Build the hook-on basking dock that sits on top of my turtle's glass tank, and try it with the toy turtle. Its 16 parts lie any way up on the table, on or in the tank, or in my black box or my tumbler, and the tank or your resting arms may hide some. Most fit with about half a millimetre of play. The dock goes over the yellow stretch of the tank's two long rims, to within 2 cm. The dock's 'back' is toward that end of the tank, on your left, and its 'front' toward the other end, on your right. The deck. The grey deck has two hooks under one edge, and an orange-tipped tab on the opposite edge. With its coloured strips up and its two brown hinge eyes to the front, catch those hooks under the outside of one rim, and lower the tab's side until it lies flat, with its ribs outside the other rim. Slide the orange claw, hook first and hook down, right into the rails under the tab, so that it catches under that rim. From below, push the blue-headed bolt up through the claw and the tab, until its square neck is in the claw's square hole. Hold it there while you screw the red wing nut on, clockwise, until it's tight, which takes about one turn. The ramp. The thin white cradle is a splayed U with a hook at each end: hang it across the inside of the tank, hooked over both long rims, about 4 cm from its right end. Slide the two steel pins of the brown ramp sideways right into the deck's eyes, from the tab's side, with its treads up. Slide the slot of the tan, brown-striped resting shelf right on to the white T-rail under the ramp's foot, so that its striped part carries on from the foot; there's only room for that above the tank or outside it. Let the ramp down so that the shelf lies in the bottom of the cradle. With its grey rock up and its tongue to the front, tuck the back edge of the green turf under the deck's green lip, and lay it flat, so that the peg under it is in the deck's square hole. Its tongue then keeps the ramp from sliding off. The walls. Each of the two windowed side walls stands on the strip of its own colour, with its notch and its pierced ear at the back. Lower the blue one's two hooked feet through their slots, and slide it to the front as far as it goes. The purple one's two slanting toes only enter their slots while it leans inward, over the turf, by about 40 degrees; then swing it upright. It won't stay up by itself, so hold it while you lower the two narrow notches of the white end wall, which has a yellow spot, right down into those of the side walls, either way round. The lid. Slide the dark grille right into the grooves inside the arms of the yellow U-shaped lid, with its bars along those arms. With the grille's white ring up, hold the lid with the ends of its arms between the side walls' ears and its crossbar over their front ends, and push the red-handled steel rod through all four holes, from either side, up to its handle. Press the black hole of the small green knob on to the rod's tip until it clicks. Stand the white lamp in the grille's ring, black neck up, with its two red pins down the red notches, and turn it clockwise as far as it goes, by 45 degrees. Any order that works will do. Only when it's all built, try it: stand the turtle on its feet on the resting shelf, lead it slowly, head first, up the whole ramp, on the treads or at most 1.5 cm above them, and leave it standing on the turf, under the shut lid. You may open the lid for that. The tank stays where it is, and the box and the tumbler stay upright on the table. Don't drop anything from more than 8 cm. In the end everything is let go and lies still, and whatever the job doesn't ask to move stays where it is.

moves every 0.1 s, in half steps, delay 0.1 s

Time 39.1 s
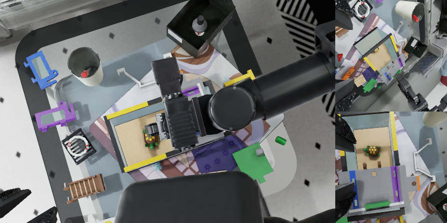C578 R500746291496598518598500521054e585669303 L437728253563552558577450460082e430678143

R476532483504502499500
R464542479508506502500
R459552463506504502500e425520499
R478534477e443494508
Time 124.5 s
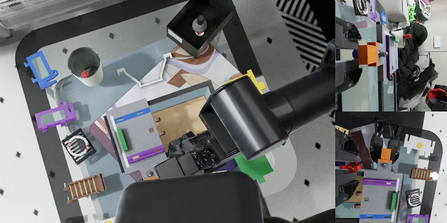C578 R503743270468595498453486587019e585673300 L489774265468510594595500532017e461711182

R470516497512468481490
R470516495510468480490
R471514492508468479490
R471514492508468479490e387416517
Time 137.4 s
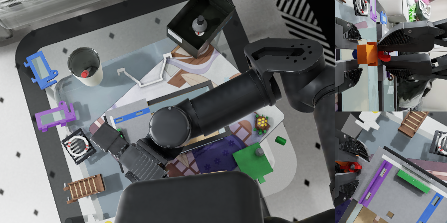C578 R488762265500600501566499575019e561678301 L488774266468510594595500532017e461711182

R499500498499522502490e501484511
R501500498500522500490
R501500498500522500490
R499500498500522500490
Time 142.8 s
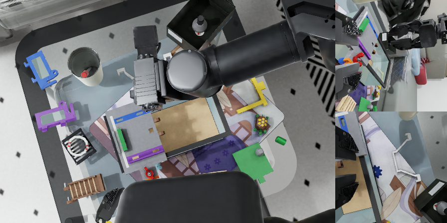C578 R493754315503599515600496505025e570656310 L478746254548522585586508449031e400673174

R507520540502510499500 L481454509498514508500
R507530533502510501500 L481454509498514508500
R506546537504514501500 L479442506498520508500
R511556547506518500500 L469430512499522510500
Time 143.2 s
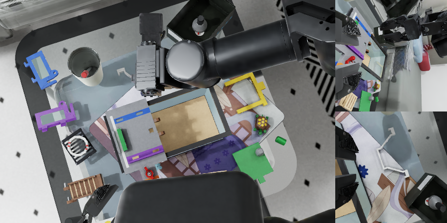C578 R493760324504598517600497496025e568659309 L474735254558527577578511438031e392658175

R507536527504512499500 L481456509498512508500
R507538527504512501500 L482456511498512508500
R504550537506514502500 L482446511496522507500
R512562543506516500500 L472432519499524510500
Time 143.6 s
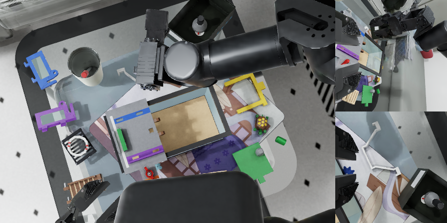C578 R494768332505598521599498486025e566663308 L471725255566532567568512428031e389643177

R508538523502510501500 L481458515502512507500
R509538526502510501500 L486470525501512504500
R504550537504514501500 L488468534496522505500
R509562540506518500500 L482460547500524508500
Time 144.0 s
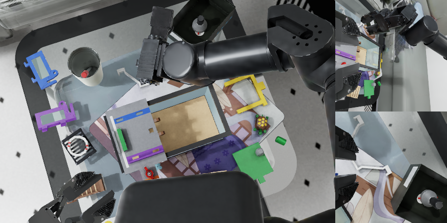C578 R494777339506597524598500478025e562668306 L468718259574536557557513419031e388634178

R510538524502510499500e489534482 L489474532502512507500
R509514505e503520490 L491486543503514505500
R502504499 L495492561501524504500
L489488580503522505500
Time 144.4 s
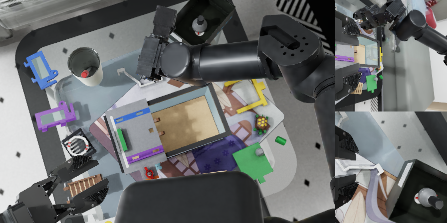C578 R495782341507597525597499474025e560673303 L466715267580540545544514411031e388637180

L491488581503522505500
L491490581503522505500
L493490581503520503500
L493490558504512501500
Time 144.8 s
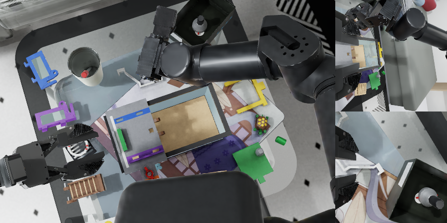C578 R495782341507597524597499474025e560673303 L465715281585543530527514405031e388653185

L494492548503510503500
L494498542501512504500e516562532
L496494543504510501500e517558534
L496494536502506501500
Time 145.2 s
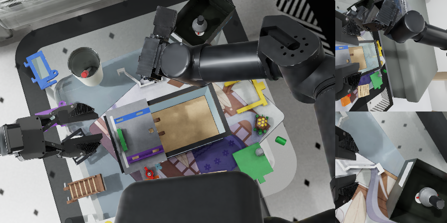C578 R495782341507597524597499474025e560673303 L465714289587543524519515403031e390665192

L496498528501506502500
L498498522501506502500
L499500518500504500500
L499500518500504500500
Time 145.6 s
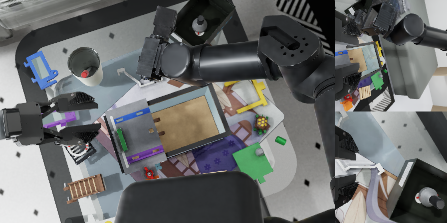C578 R495782341507597524597499474025e560673303 L464713293587544520514516402031e392670197

L497500516499504502500
L497500516499504502500
Re507508496 L499500512
Re507508496 L500500506
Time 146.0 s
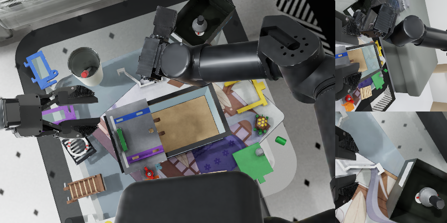C578 R495782341507597525597499475025e560673303 L464713296588545517512515402031e393672200

hold
hold
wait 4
R502520507
R505540512502502501500
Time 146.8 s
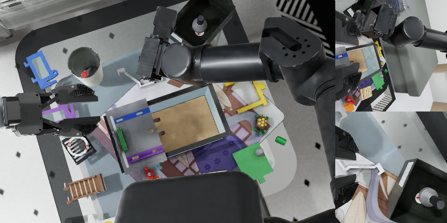C578 R495783342507597524597500474025e559675302 L464713296588545517512515402031e393673201

R506540508
R505530504
R500522506
R499522504
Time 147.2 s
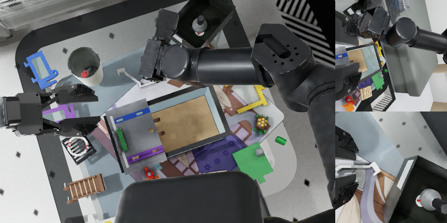C578 R496790344507596525596500473025e557678300 L464713296588545517512515402031e394673201

R500514500
R501506498
R499502498499500502476
R497502497499500502476
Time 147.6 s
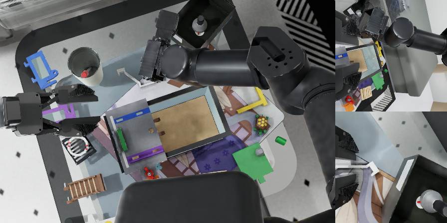C578 R497791344507596525596500473017e555679299 L464713296588545517512515402031e394673201

R499502498498500499484
R497500497
R497500497e506508495
R497500495e506508495
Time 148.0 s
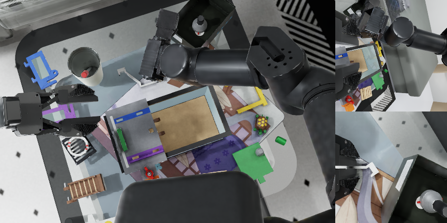C578 R496791345508596525596499474005e556679299 L464713296588545517512515402031e394673201

R499486496
R501466498
R494454500
R490452499
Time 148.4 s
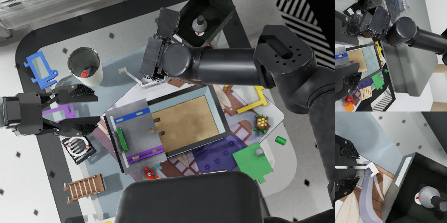C578 R498787344508597524596499473005e558678300 L464713296588545517512515402031e394673201

R490472499
R492488500
R494496498
R496498499
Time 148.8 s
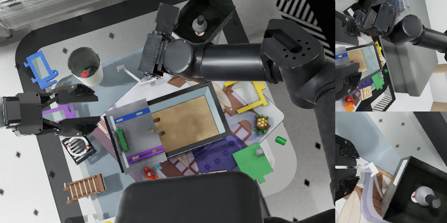C578 R497783344508597525596499473005e561676302 L464713296588545517512515402031e394673201

R496498499
R496498499
R496498499
R496498499
R496498499
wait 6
R498472491499488510496
R495442482499476518496
R499452489500482515496
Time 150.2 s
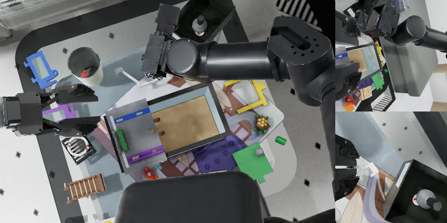C578 R497778342500597524598505481005e567673303 L464713296588545517512515402031e394673201

R489450482498480514496
R492440477497472518496
R496450493500482515496
R495450488500482515496e549486496
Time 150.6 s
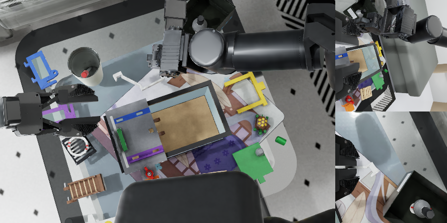C578 R496768340486597522599515494005e579667305 L464713296588545517512515402031e394673201

R492440477499474518496e560482495
R499454489500484515496
R494452486502482515496
R494440479501474519496
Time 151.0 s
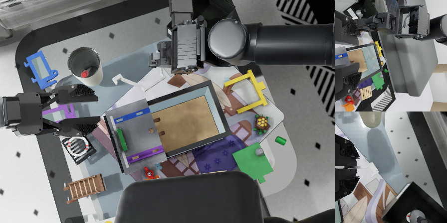C578 R494758335472594518596527509005e589663305 L464713296588545517512515402031e394673201

R499452489502482513496
R496450491504484516496
R494438477503476520496
R500452492504484514496
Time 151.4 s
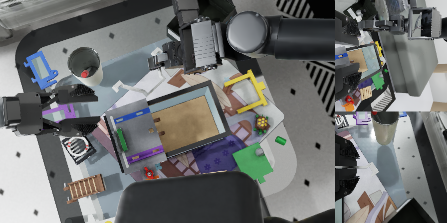C578 R494747331458590514589538524005e597659303 L464713296588545517512515402031e394673201

R494454484506482516496e534494485
R495448467506474523496e544494479
R495452459507474525496
R492462450508476523496
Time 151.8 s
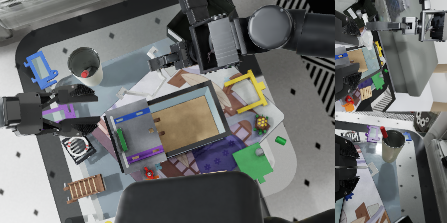C578 R492736327443581511578549539005e605656299 L464713296588545517512515402031e394673202

R491478433510474524496 L498510501487500494507
R490486428511476526496 L498520501472502488507
R491496422509478526496 L499524504469500485506
R492502421510478524496 L498522506471500485500
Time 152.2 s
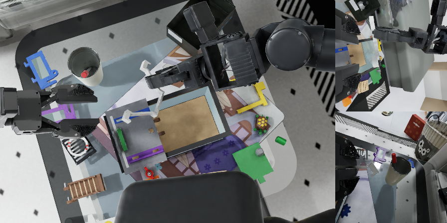C578 R489732314427568506559558557005e612656295 L464717296591541510511499401037e395676205

R497504445504486514496 L497514503481500492500
R496504449502488513496 L505514506483500493500
R493500452508486517496e517520478 L510516503480500490500
R497508445506486514496e515522477 L512518501480500490500
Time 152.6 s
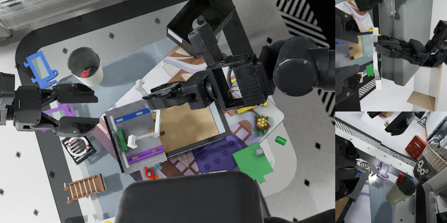C578 R488732302419558500544561566005e616658291 L464721296593536504511483402038e398679210

R498504470502494509496 L506508502489500495500
R498502477502494507496 L514506502
R498500477504492509496 L522508502498500499500
R500504473502494507496 L525510499
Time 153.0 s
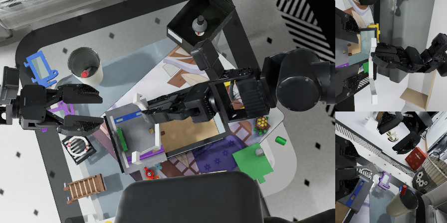C578 R487732296415552497535562570005e618661288 L467723297594534502510478403038e400681212

R500504479503496505496 L520508497498500499500
R499502481503496505496 L515506498
R501504484501496504496 L515506498
R501504484501496504496 L517506499499500498500
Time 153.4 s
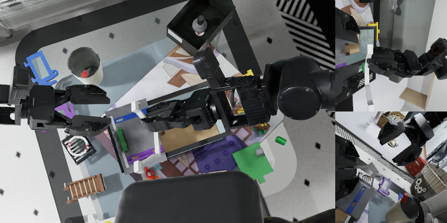C578 R486732293413549495531562572005e618662287 L470724297594534502511477403038e401682213

R500504485503496505496 L517506499
R501504488 L513504500
R502504492 L504502499
hold
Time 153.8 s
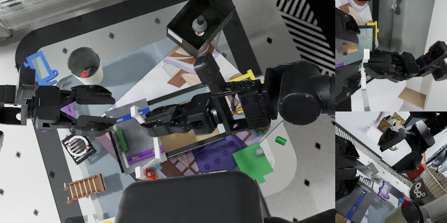C578 R486732291412547494528562573005e618662287 L472725297594533502510476403038e401683213

hold
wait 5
L519506499498502501500
L532510499
L535508500
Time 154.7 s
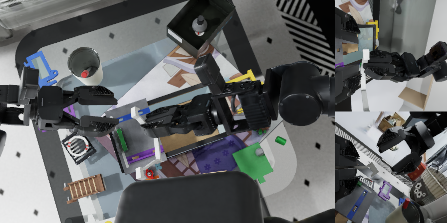C578 R486732291412547494528562573005e618663287 L475726297594534501510475404038e402683214

L516504501
L515506498
L515508500
L517506499
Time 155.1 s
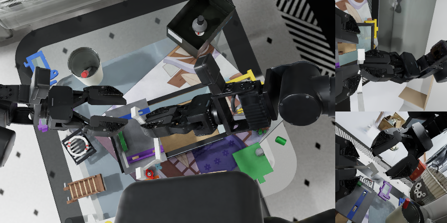C578 R486732291412547494528562573005e618663287 L479727297594534501510475404038e403684214

L509504498
L509504498
L513504500
L515504500
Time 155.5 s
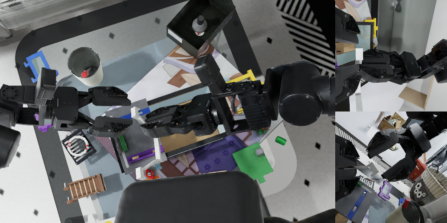C578 R486732291412547494528562573005e618663287 L481728297594534501510475404038e404685215

L515506500
L508504500
hold
L498500499500500500462
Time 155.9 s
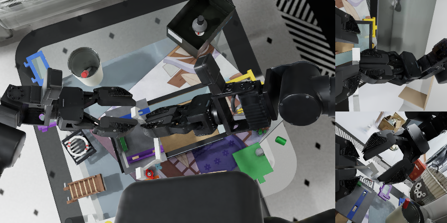C578 R486732291412547494528562573005e618663287 L483728297594534501510475404038e404686215

L500500500500500500462
L500500500500500500472
L500500500500500500478
L500500500500500500478
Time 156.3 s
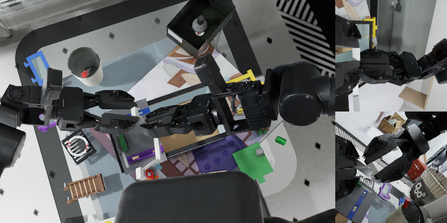C578 R486732290412547494528562573005e618663287 L483728297594534501510475404022e404686215

L500500500500500500478
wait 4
R500500500500498500514
R500500500500498500513
R499500502500500500510
hold
hold
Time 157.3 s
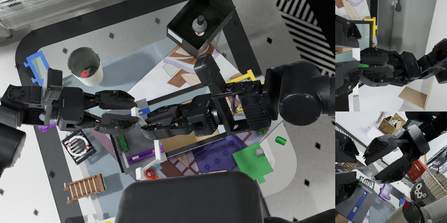C578 R486732290412547494528562573016e620662286 L483729297594534501510475404022e404686215

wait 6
R527486502 L498500501
R553470503
R568474501
R568482497504500501500
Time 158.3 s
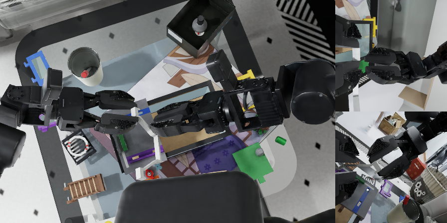C578 R495729292412547494528562573016e625656282 L483729297594534501510475404022e404686215

R562492495
R563492491
R567490491502500501500
R564492494
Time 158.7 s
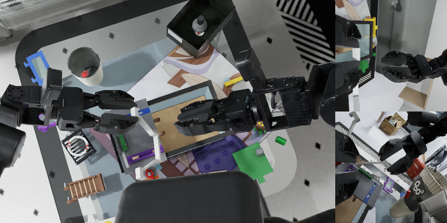C578 R509727292412547496529560575016e633648273 L483729297594534501510475404022e404686215

R563492491502500501500
R567490492
R564492494
R562492493502500499500
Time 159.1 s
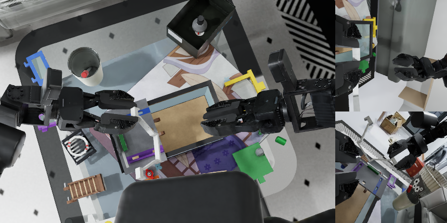C578 R522725291412547497528559576016e638640263 L483729297594534501510475404022e404686215

R568492495
R564494494502500501500
R565494498e504456472
R568496497502502499500e503454476
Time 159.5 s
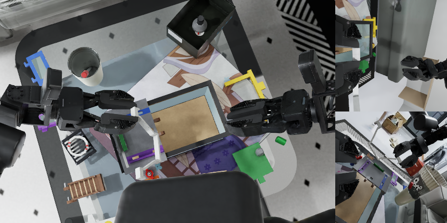C578 R535722291411546498528557577016e640632256 L483729297594534501510475404022e404686215

R563498498
R539498495
R532498497
R533498495502500501500
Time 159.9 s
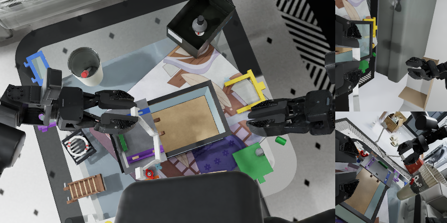C578 R544721291411546499529556578016e641626252 L483729297594534501510475404022e404686215

R534500497
R526500495
R521500498
R520500497
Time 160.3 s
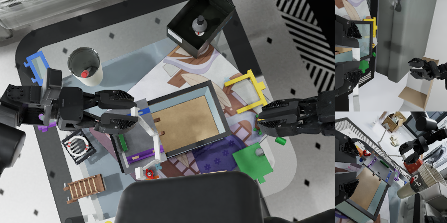C578 R550721291411546500529555578016e641624250 L483729297594534501510475404022e404686215

R518500497
R518500497
R516500496
R514502496501500498500
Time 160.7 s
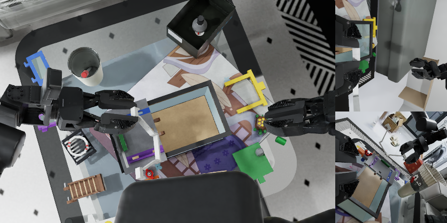C578 R553720291411546500529555578016e641623248 L483729297594534501510475404022e404686215

R507502496
R503502497
R501500496
hold
R501500496
R501500496
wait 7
L525508516502498513490
L547520531505496526490
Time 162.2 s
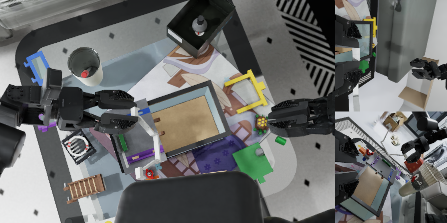C578 R554720291412547500530555578016e641622248 L484730299593538503513476404022e405686217

L548510522505500520490
L546514522502498521490
L551524532502494528490
L548512520503500520490
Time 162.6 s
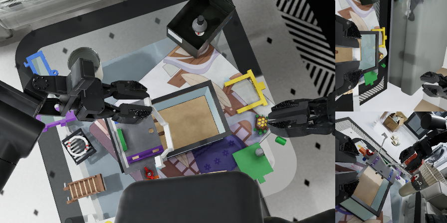C578 R554720291412547500530555578016e641622248 L493734306584554507520481404022e408686223

L546512520502500521490
L549522531502494530490
L550510521503498520490
L548514520503500520490
